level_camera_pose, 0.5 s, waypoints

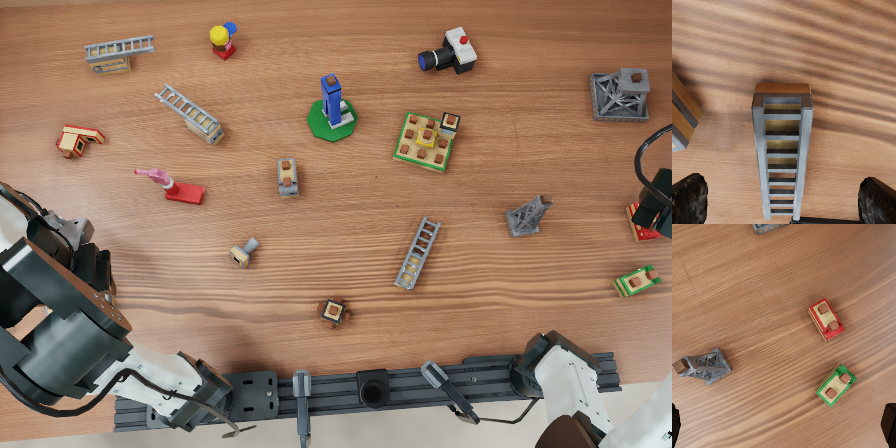R 415 600 211, 20 84 50, 92 2 -40, 95. L -400 818 148, 7 97 -25, 98 -1 21, 63. Camera 883, -1 95 31, 100 1 0
R604650303520584550592502460095 L400704287507597475598499521063

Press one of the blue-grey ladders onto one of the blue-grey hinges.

R604652301521585548591501459095 L400708286506597475598499521062
